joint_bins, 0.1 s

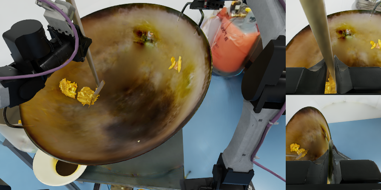R joints -8 108 117 -40 -37 2, 505 -276 1098, 76 50 -41, 39 -86 -33, 8. L joints -35 76 52 23 -8 0, 378 75 1055, 89 -46 -2, -46 -89 0, 15. Camera -142 -40 1418, 63 -8 -77, -8 -100 4

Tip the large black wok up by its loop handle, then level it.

128 128 128 128 128 128 0 126 128 130 127 122 138 0
